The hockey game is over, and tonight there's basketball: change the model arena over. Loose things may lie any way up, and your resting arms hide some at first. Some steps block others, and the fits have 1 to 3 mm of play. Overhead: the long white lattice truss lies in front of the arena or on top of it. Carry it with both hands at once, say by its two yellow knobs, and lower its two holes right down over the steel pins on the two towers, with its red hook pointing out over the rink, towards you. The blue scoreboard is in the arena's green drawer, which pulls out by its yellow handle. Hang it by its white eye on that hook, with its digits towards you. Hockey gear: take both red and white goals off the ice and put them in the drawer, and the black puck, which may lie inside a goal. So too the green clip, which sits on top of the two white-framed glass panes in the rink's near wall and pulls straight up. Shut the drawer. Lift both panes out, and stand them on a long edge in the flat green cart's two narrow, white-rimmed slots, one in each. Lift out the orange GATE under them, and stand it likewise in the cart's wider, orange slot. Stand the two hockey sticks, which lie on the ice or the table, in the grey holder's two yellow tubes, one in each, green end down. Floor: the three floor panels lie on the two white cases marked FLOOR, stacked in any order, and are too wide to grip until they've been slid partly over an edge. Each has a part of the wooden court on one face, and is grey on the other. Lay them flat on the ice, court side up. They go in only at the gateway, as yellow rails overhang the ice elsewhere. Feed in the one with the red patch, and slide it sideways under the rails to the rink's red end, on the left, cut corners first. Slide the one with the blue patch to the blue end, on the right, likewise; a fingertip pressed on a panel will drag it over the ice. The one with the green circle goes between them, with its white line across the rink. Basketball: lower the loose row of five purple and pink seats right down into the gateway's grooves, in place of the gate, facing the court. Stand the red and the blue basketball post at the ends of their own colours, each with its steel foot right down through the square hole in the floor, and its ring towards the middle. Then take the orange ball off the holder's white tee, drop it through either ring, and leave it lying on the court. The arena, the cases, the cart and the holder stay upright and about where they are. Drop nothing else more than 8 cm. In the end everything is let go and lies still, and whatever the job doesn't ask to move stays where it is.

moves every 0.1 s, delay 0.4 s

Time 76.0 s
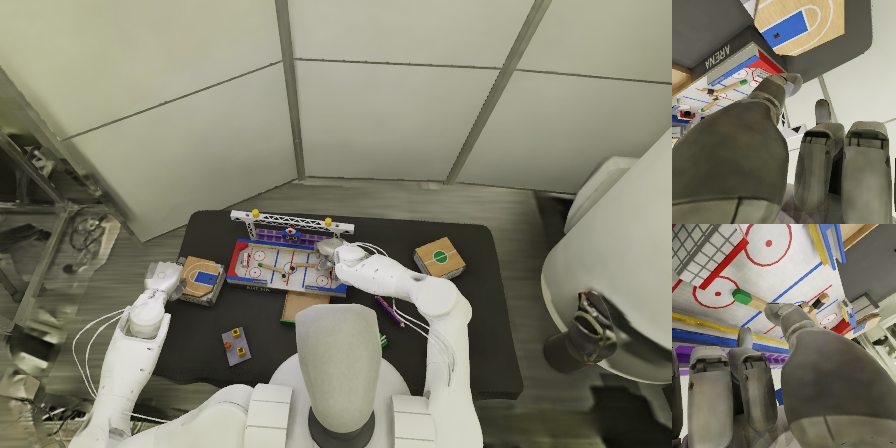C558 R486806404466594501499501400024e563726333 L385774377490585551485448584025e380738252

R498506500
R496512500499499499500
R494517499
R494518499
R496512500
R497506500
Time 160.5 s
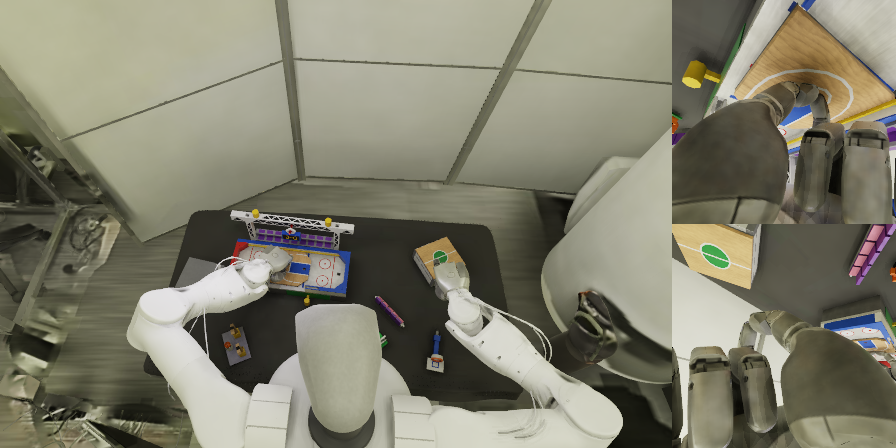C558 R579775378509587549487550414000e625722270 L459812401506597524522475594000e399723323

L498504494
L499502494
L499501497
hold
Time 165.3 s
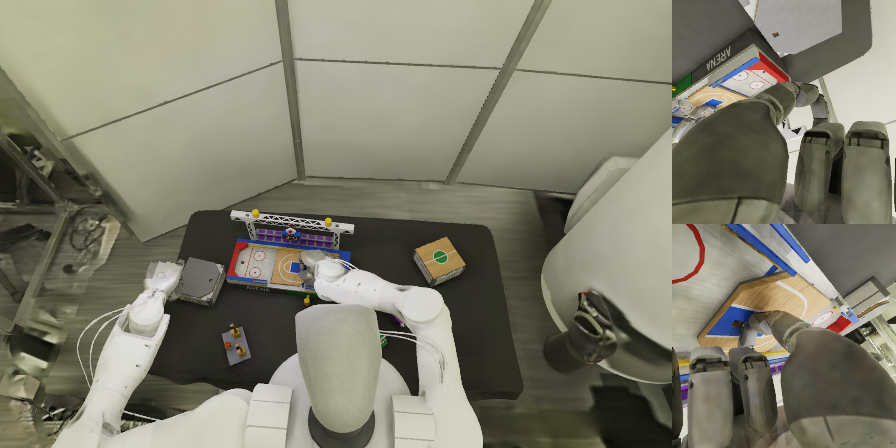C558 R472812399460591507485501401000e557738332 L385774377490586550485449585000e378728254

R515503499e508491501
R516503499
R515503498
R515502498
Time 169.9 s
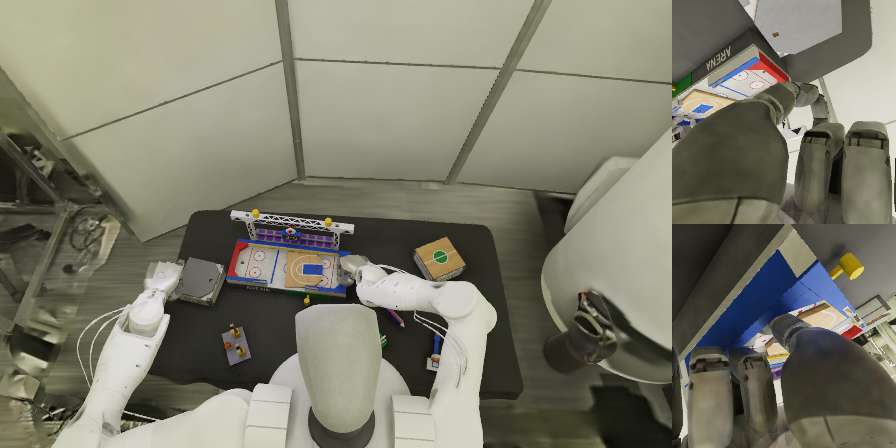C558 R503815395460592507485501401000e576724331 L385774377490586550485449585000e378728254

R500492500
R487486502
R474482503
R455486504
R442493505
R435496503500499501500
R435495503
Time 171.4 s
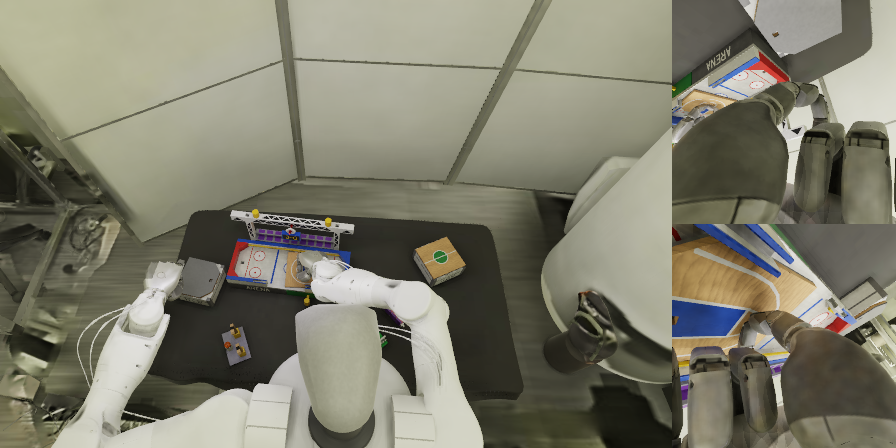C558 R469812397460592506485500401000e551730334 L385774377490586550485449585000e378728254

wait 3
R500502500
R500504500
R500504500
R501503501
R502503502
R502502502
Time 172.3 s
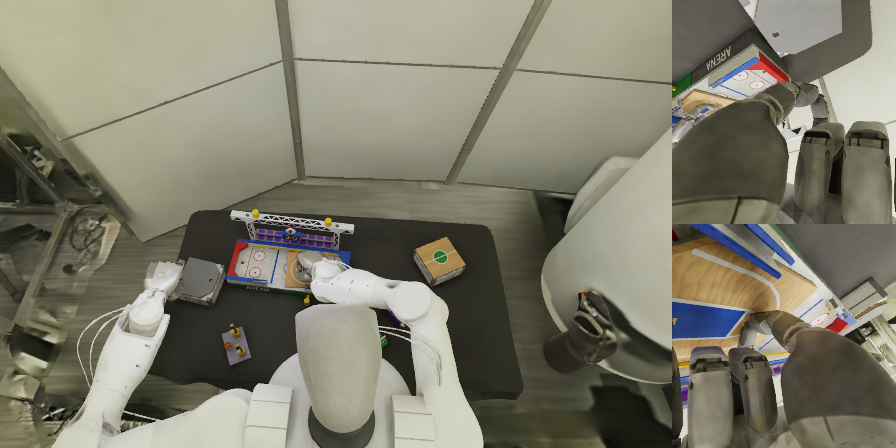C558 R469812397460591507485501401000e551731334 L385774377490586550485449585000e378728254

R503502502
R503501503
R503501503
R502502503
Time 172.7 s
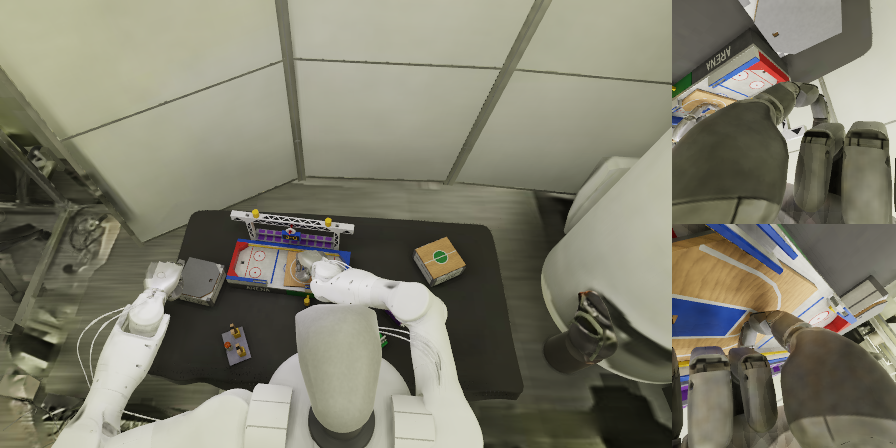C558 R468812398459591507486501401000e550732333 L385774377490586550485449585000e378728254

R501502503e502507499
R501503502e503508499
R502503502
R503502503
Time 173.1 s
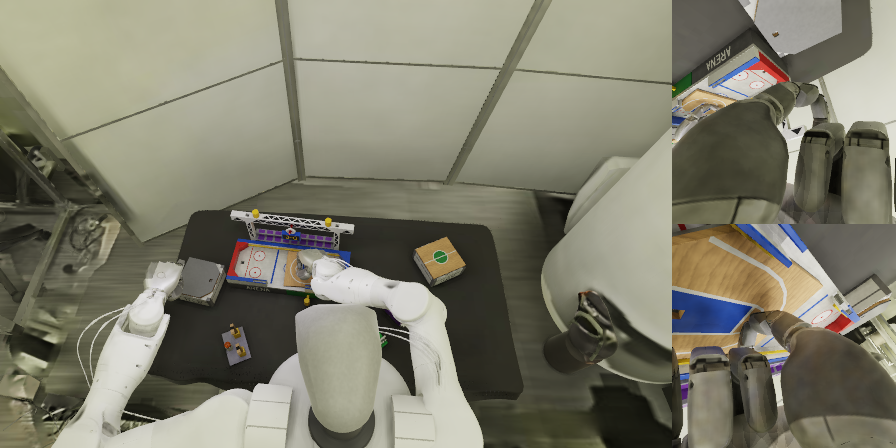C558 R469812400460591507485501401000e550732333 L385774377490586550485449585000e378728254

R503502503
R503502501
R502502499
R502502499
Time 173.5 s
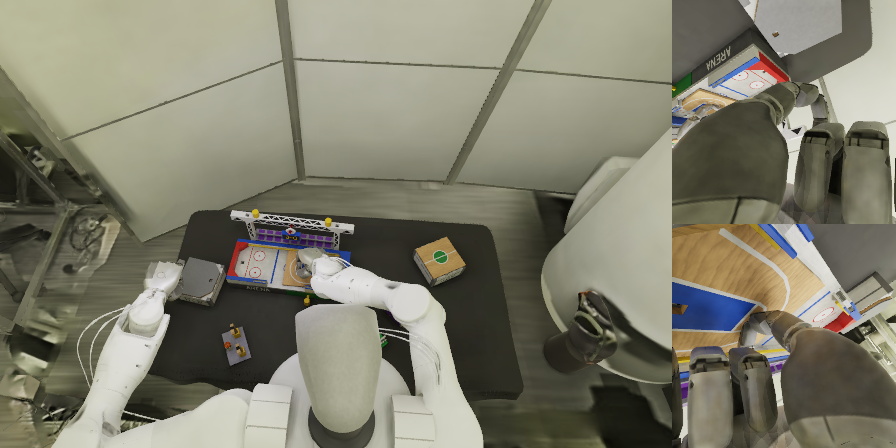C558 R468812401459591507486501401000e550734333 L385774377490586550485449585000e378728254

R502503500
R500500500
R500500500500500500500
hold
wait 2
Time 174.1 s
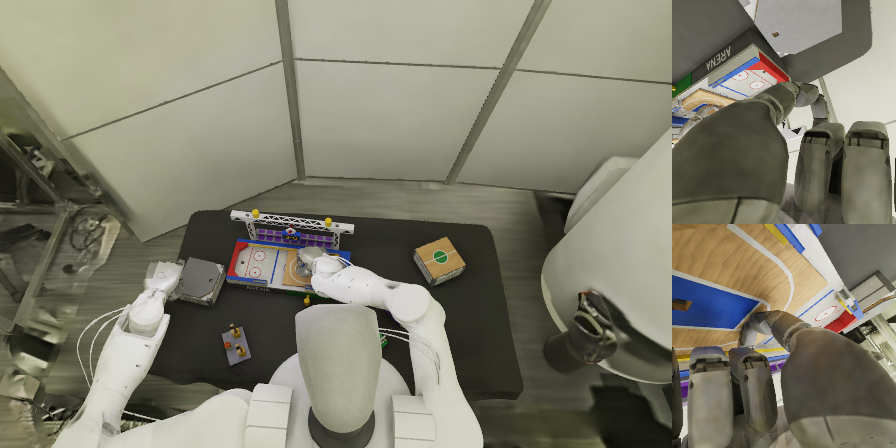C558 R469812402459591507485501401000e550734333 L385774377490586550485449585000e378728254

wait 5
R504501501
R507502502
R511502501
R516501501
R515501501
R515501500
R516500499
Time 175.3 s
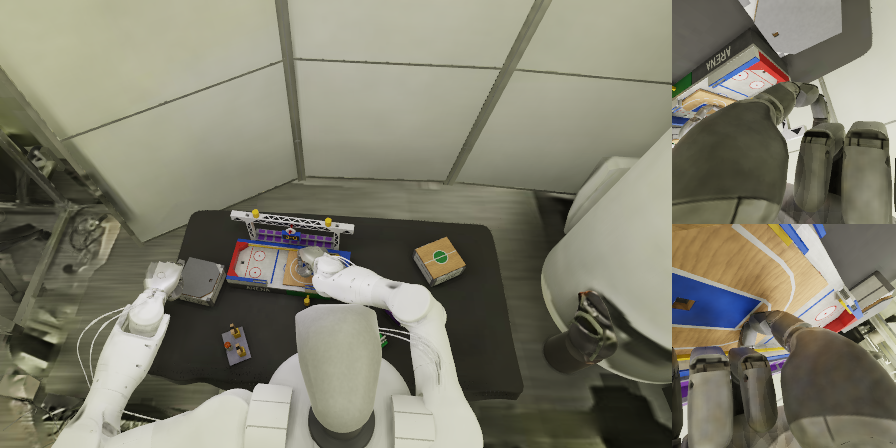C558 R470812402458591507486502401000e551734333 L385774377490586550485449585000e378728254

R515500499
R514501499
R515501499e514502498
R515501499e514502498
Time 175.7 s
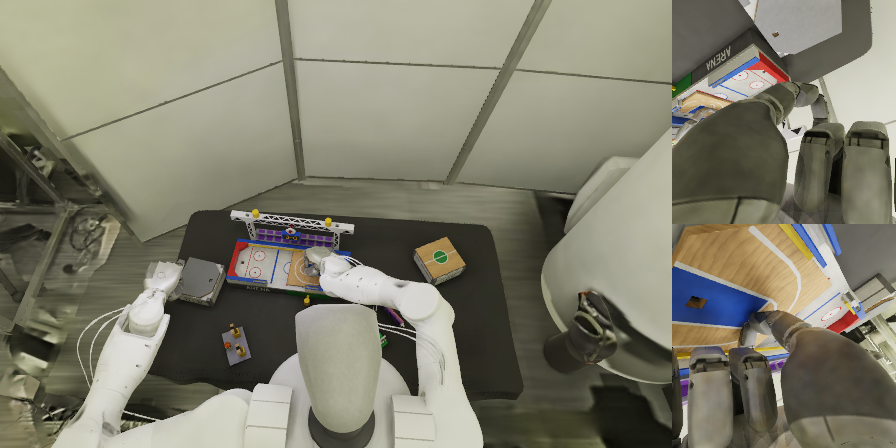C558 R475812402459591507486502401000e555733333 L385774377490586550485449585000e378728254

R514502499
R513502499
R513501499
R510501499
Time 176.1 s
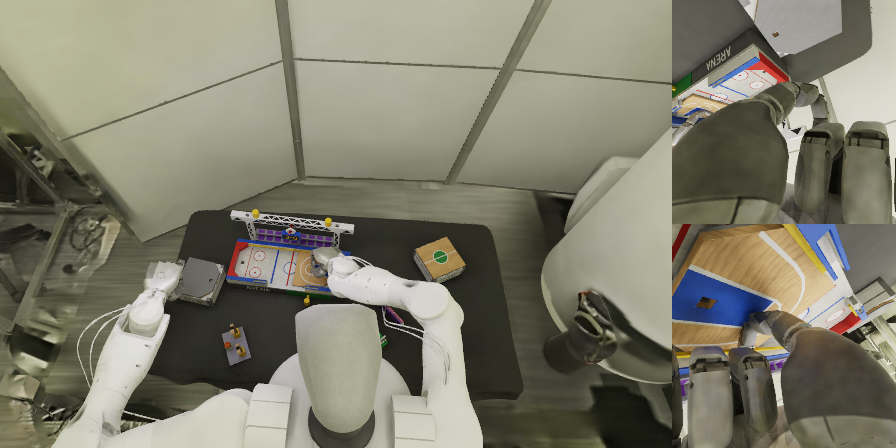C558 R481812402459591508486502401000e561732333 L385774377490586550485449585000e378728254

R509501499
R509501499
R509501499
R509501499
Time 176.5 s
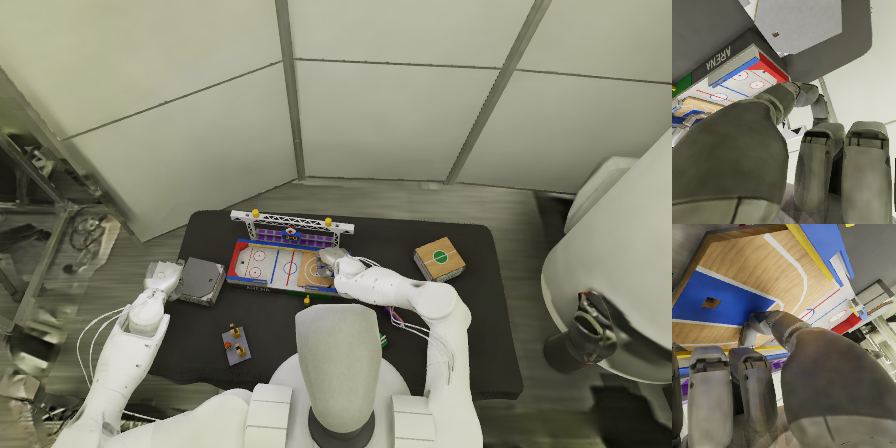C558 R486812401459591508486502401000e565731333 L385774377490586550485449585000e378728254

R508501499
R507502500
R506502500
R506501499e500494501
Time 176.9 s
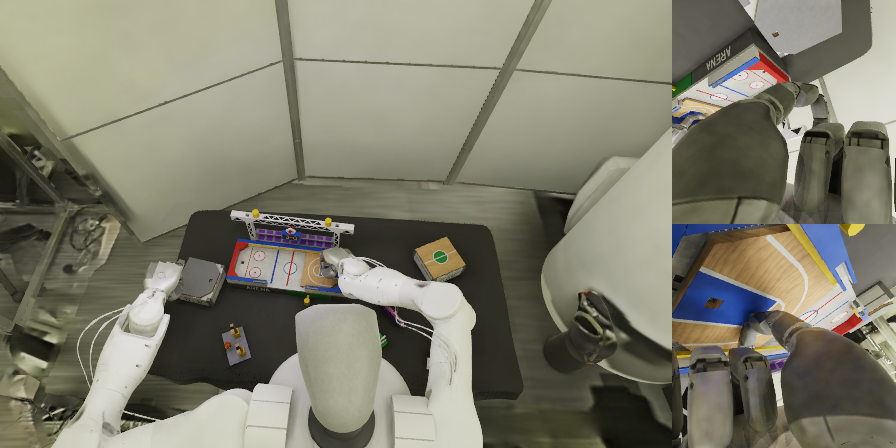C558 R489812401459591508485502401000e568731332 L385774377490586550485449585000e378728254

R506501499e500493501
R505501500
R505502500
R504502499
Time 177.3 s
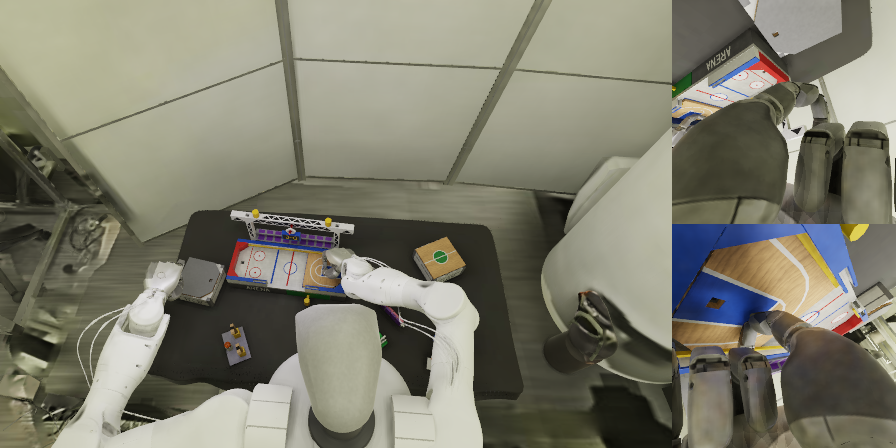C558 R491812401459591508486502401000e569730332 L385774377490586550485449585000e378728254

R505501499
R505501499
R505502499
R505502499
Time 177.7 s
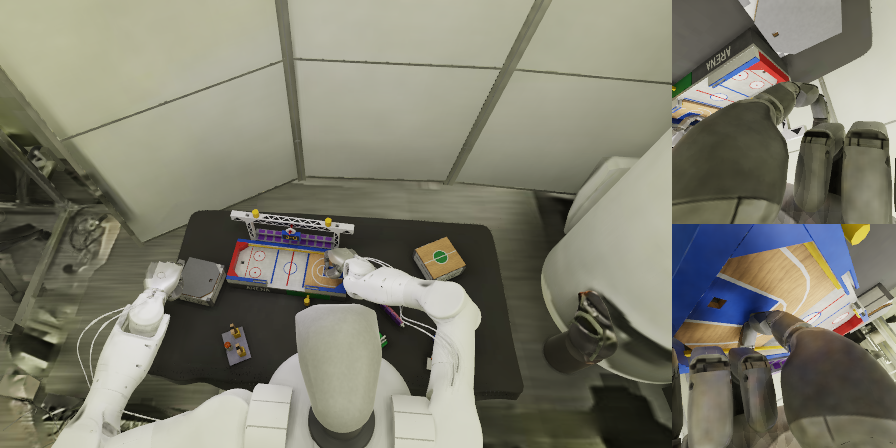C558 R493812401459591508486502401000e569729332 L385774377490586550485449585000e378728254

R505502499
R505502500
R506502500
R505502499e499494501
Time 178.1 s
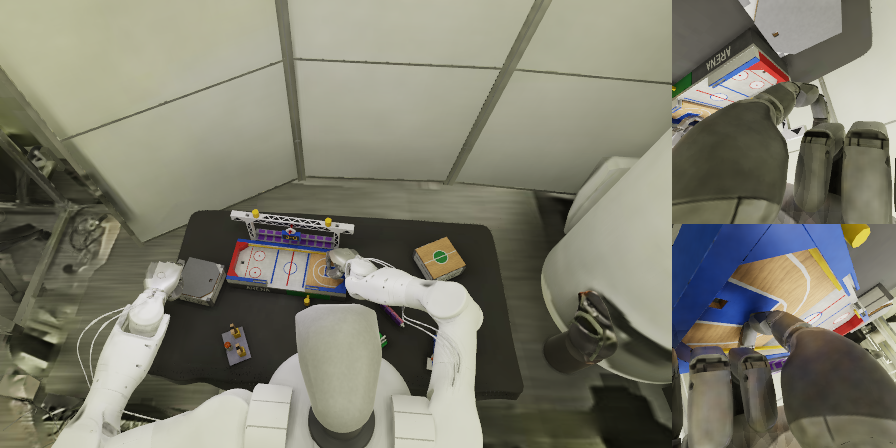C558 R494812401459591508486502401000e571728332 L385774377490586550485449585000e378728254

R504502499e497494501
R502502499
R502502499
R502502500
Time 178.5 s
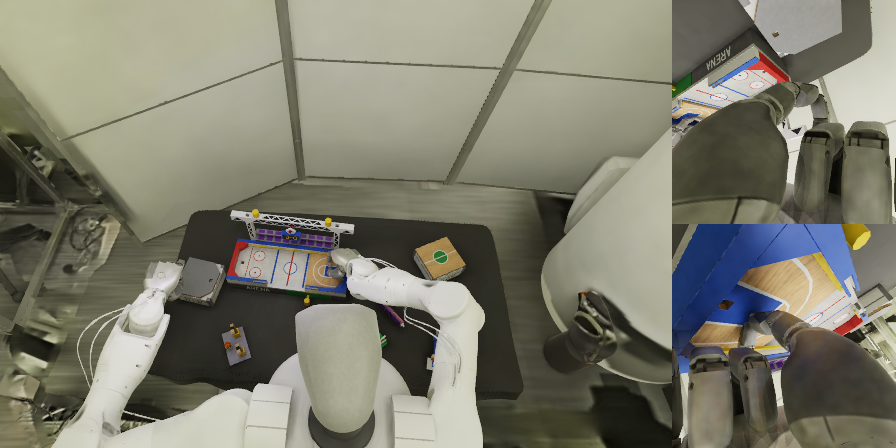C558 R495812401458591508486502401000e571728332 L385774377490586550485449585000e378728254

R500500500
hold
R500500500
hold
hold
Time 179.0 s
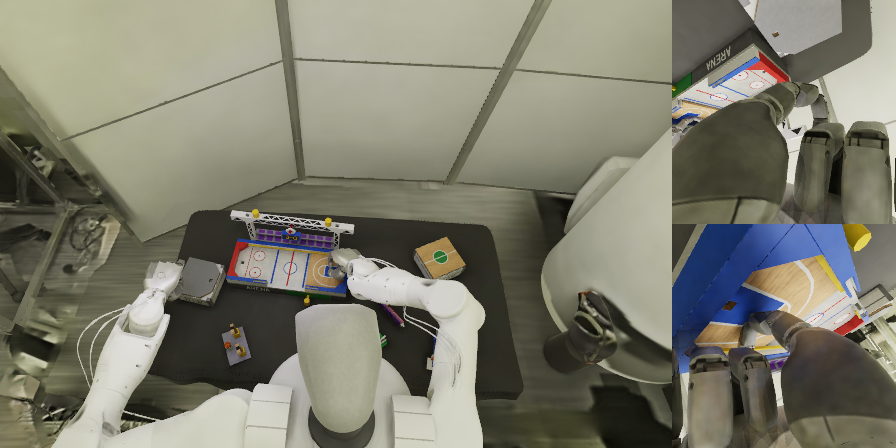C558 R496812401459591508486502401000e571727332 L385774377490586550485449585000e378728254

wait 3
R501495500 L501508509496494495500
R501491500 L503517518493488491500
R517481498500499501500 L505528531488482486500
R534474494 L506537540484476482500
R551475494 L508538543483475481500
R560479491500500501500 L508538543483475481500
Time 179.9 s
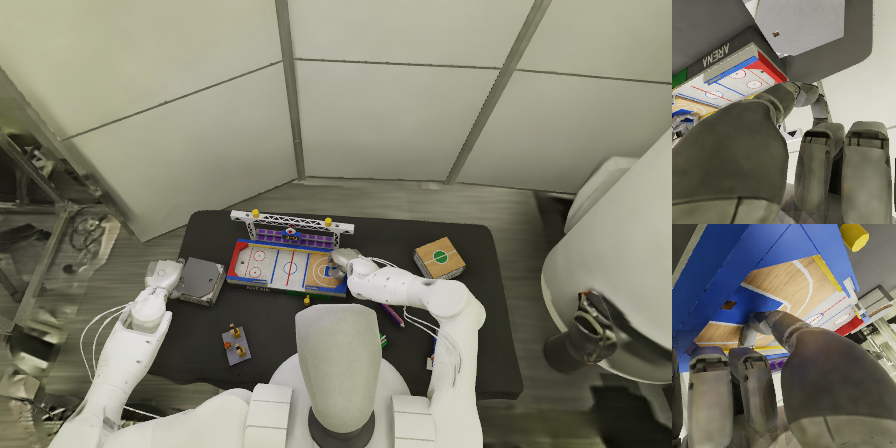C558 R496811400460591507485501401000e572725332 L385777380492588546477453585000e378727260

R564480490 L508539543483476482500
R564479490501500500500 L509539542483476482500
R563479490503500498500 L508529531488483487500
R562479489505500498500 L507519520492490491500
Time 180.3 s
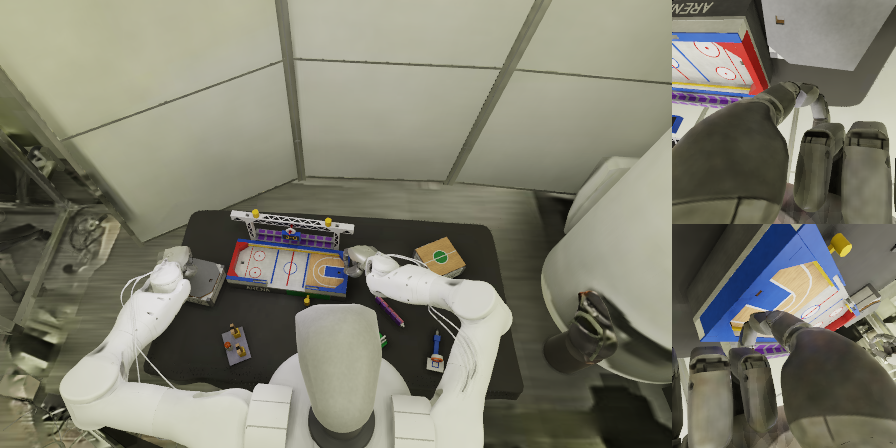C558 R509803398459591506487501401000e583718328 L386790394503596527442480579000e378720284

R561478487507501497500 L502509509496495496500
R562477486508503495500 L502503502
R560475483512504490500
R558473480515505486500
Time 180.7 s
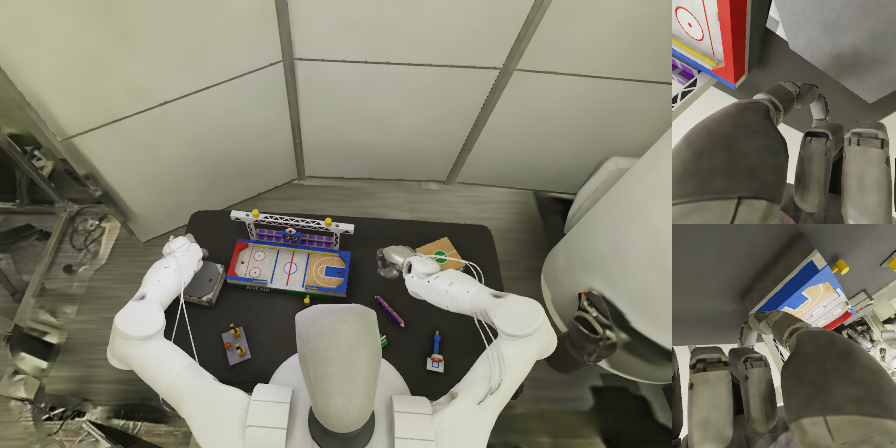C558 R540794393460591508488504401000e603710313 L387806411524597509417516553000e391721314

R546473479518508479500
R535475478520510473500 Le503494503
R520481484515507479500 Le503494504
R510488491509504487500 L501498501
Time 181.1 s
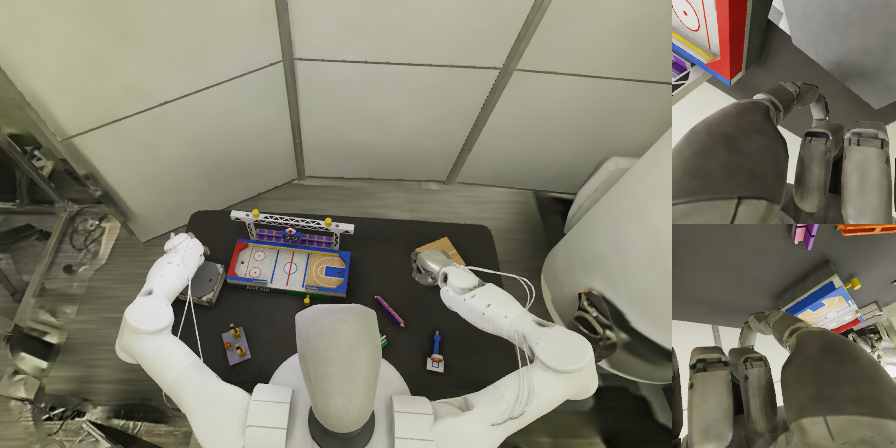C558 R566785386472593524485520403000e617707293 L387808413526596507416518551000e394722317

R504495496504502494500
hold
hold
hold
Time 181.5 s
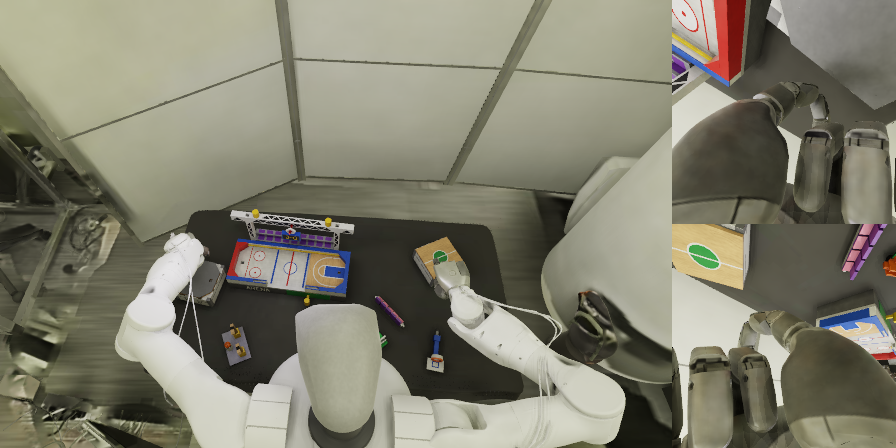C558 R578777379503589546486546412000e623709276 L387808412525596507416518551000e395721318

L500504500
L500507500
L500510497
L499511495
L497506488
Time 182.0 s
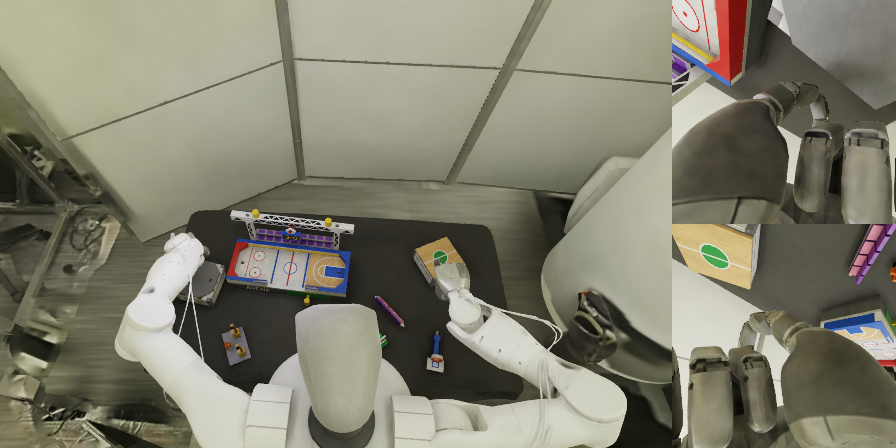C558 R579776378508587549487550414000e623710275 L387808412525596507416518551000e395721318

L496501481
L493499479
L493499478
L495499484
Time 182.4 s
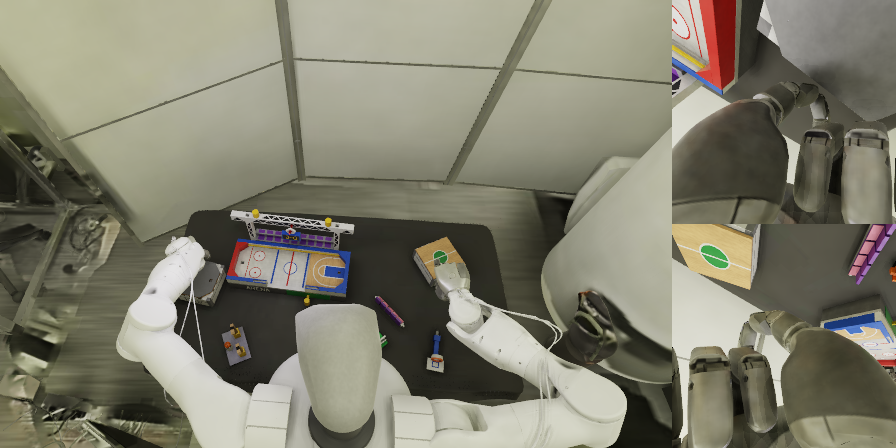C558 R579776378508587549487550414000e623710275 L387812411526596508416518551000e394722317

L496499490e496492495
L498500495e500493499
hold
hold
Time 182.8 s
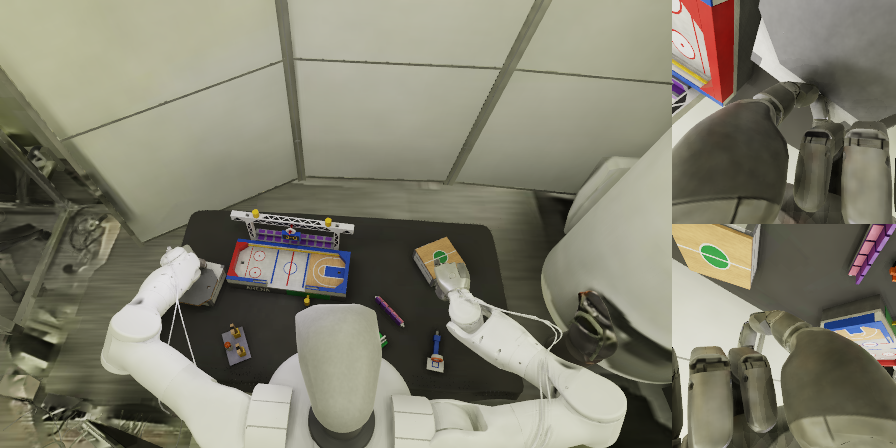C558 R579776378508587549487550414000e623710275 L385812402526596508416518551000e389720311

hold
L501497500
L501493502
L499485496499498494500
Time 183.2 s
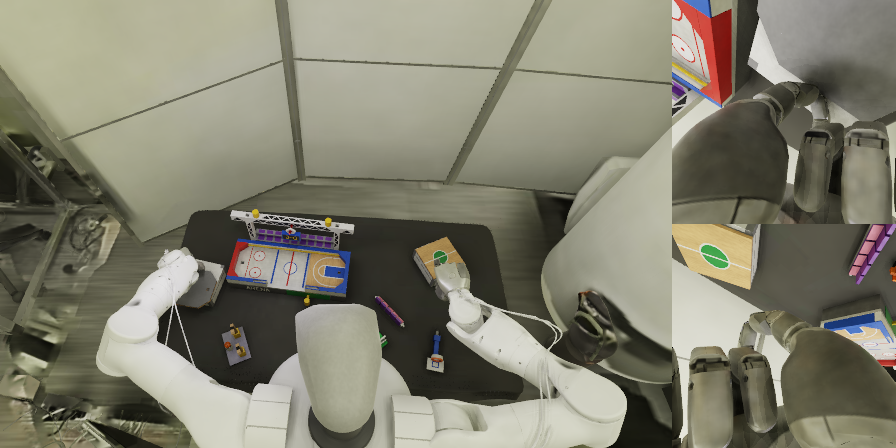C558 R579776378508587549487550414000e623710275 L384811400525596508416518551000e388718309

L498479488498496488500
L496483475496492478500
L495490465495488470500
L493493462496485468500
L494493463497484469500
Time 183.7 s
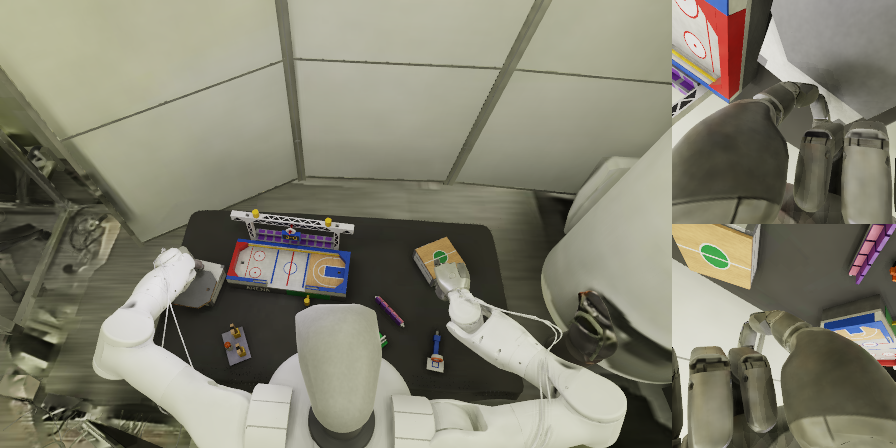C558 R579776378508587549487550414000e623710275 L385807399531595507416524549000e386717306

L494494465498481470500
L494495467498479471500
L494497470499478472500
L494498474500476474500
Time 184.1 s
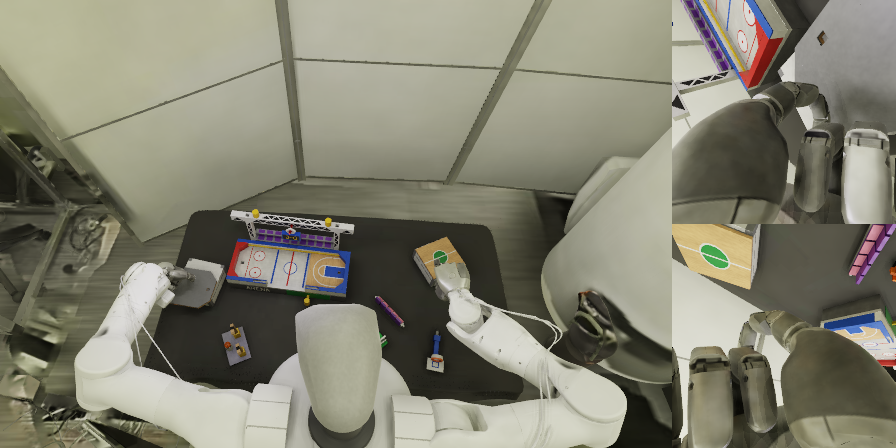C558 R579776378508587549487550414000e623710275 L383803384567573512428561532000e380719291

L493500478500473477500
L493501482500472478500
L494502487501471480500
L494504491501469482500
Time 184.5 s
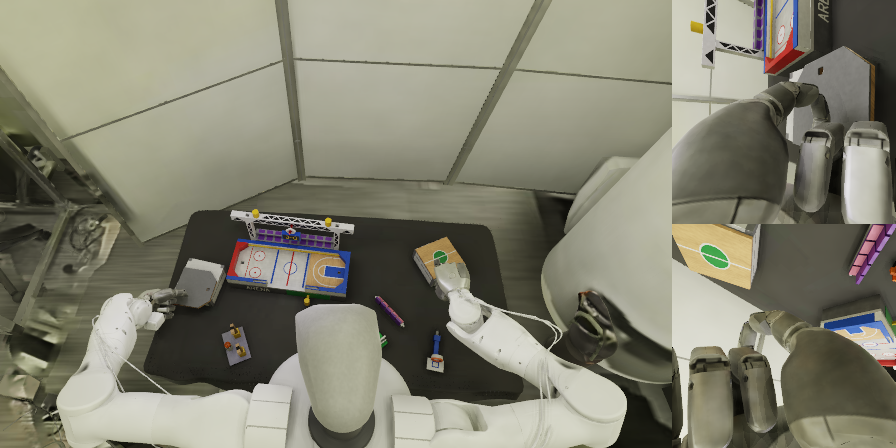C558 R579776378508587549487550414000e623710275 L382802371585539536454588512000e377723275

L494505495501467485500
L495505497501467487500
L497517499501477492500
L498528500500487496500e496497525
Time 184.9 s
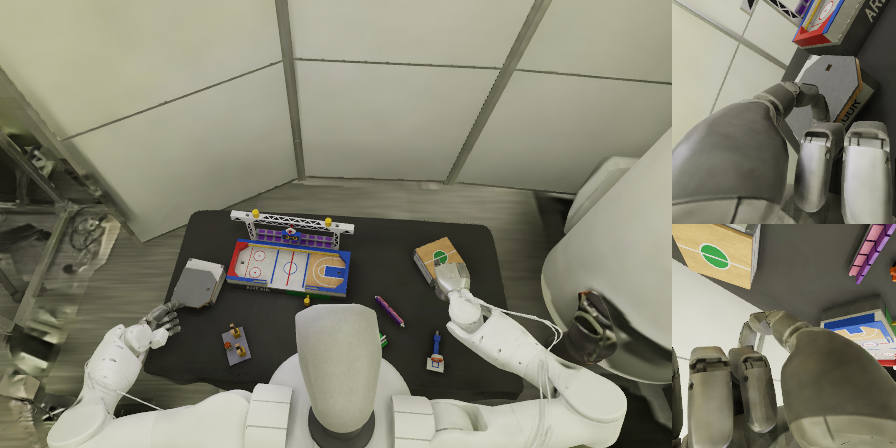C558 R579776378508587549487550414000e623710275 L380802364573515567479598501000e377726262

L499524501500494499500e495492531
L501519500
L500508501
hold
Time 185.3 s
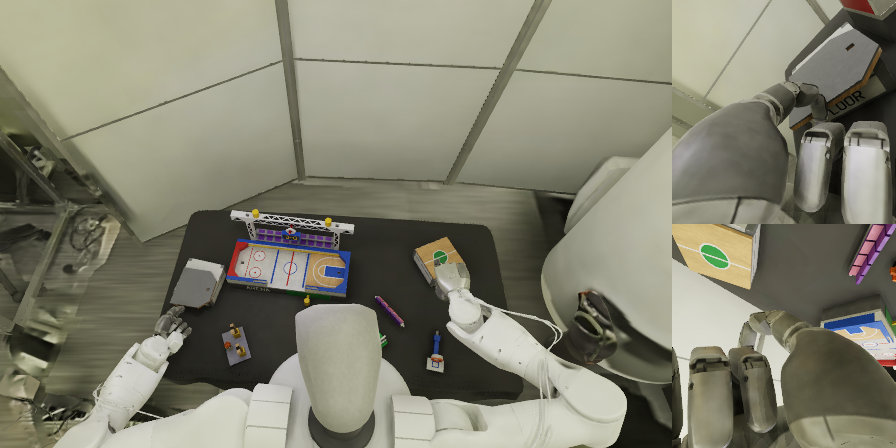C558 R579776378508587549487550414000e623710275 L378807362539503592498600498000e378730255

hold
hold
hold
L500500500500501500529
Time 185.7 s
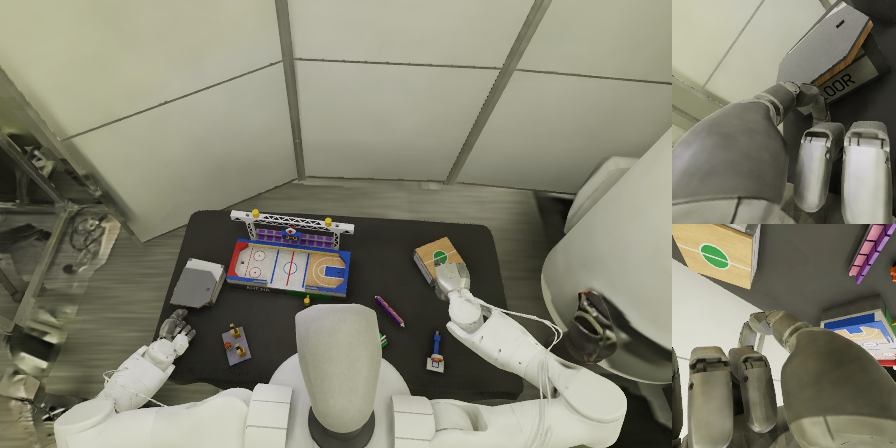C558 R579776378508587549487550414000e623710275 L378815362534502594499600498000e377728265

L500500500500500500529
L500500500500500500519
hold
hold
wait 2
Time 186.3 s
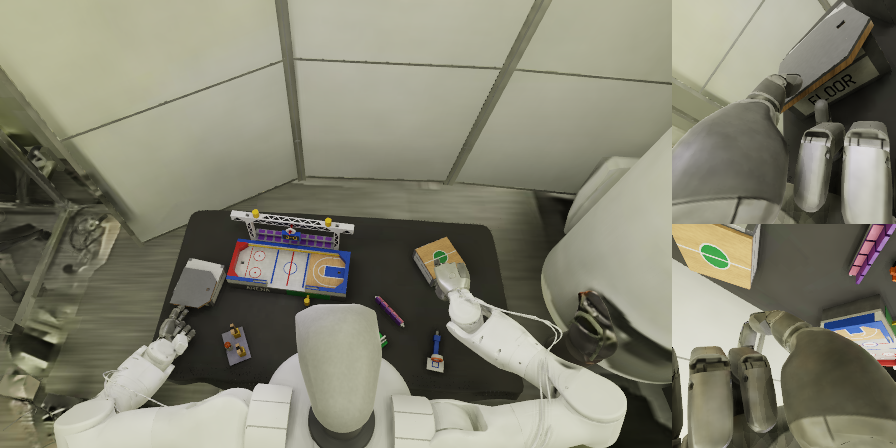C558 R579776378508587549487550414000e623710275 L378815362534502594499600498025e377728265

L503500506
L506500512
L507499517
L507500519
L505499513
L503499507
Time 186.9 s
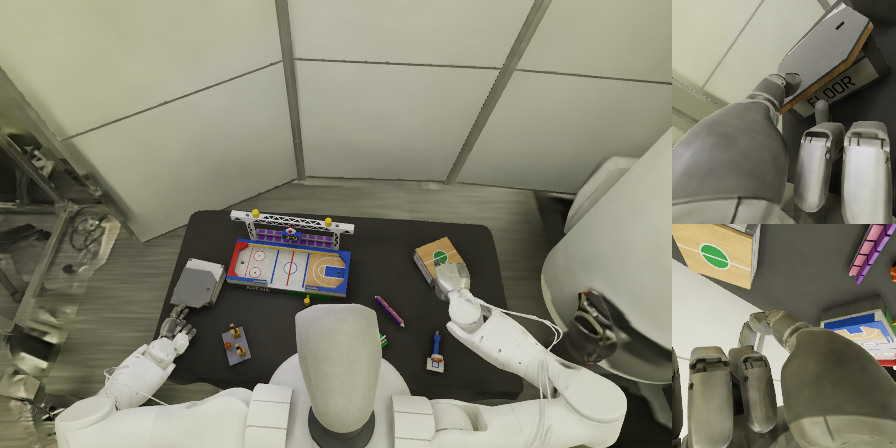C558 R579776378508587549487550414000e623710275 L378815363534502594500600497026e376728266

L500501502e502496510
hold
hold
hold
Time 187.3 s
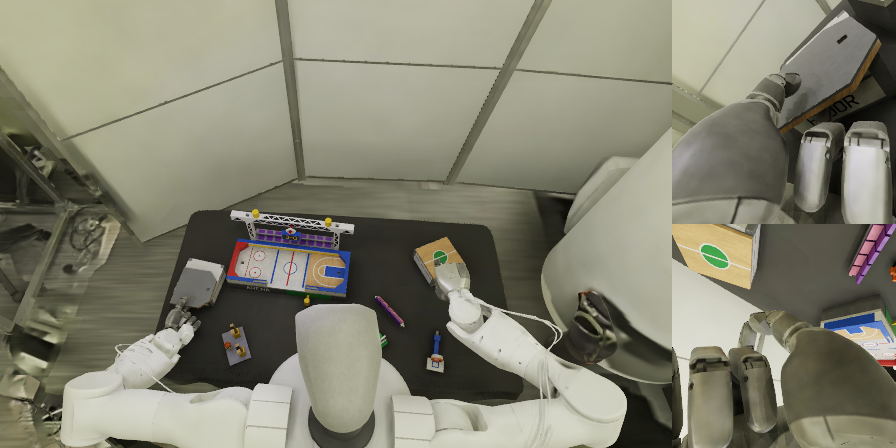C558 R579776378508587549487550414000e623710275 L381815370534502594500600498026e377724278

hold
L500500500501499500472
L500500500501499500472
L501500500500500500495
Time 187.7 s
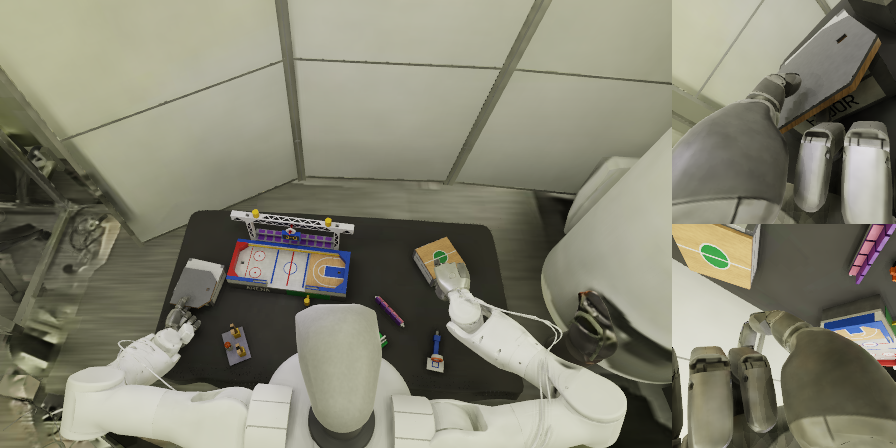C558 R579776378508587549487550414000e623710275 L381815370534502594500600498026e377723281

L501500500499500500495
L500500500500500500495
hold
hold
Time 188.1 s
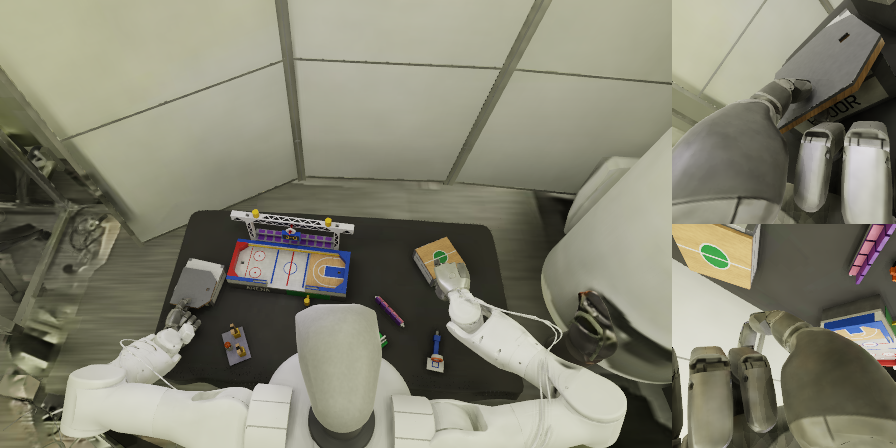C558 R579776378508587549487550414000e623710275 L381815370533501594499600499008e377722282

hold
hold
R487497500501492500529
R475493499503484500529
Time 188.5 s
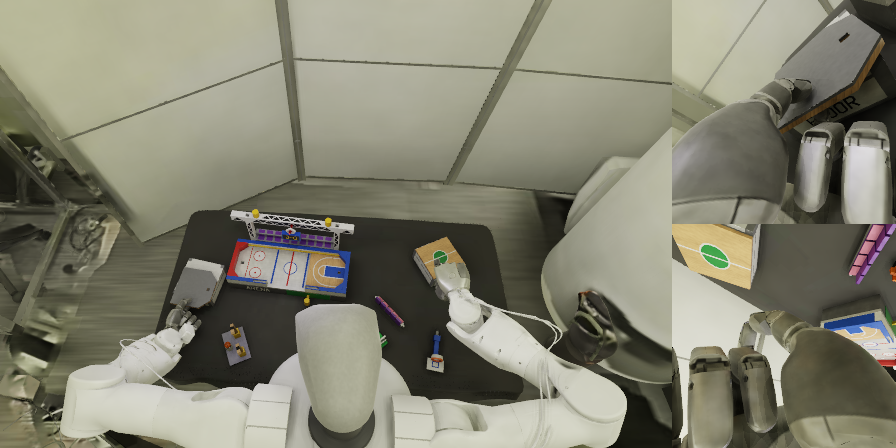C558 R579776378508587549487550414000e623710275 L381815370533502594500600499008e377722282

R459489498505474501519
R446487497505467502500
R442486497505465501500
R442486497506465501500e490487529
R442487497506465501500e486488536
